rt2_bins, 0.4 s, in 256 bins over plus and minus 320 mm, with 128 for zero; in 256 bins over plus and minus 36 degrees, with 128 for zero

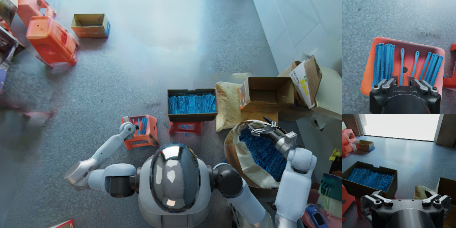R 293 -459 733, 76 30 -58, 36 -93 -1, 104. L 352 302 343, 26 6 -96, 25 -97 0, 24. Camera 46 3 1677, 30 1 -95, -2 -100 -1

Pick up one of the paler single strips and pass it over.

0 140 145 125 103 136 166 0 128 128 128 128 128 128 199
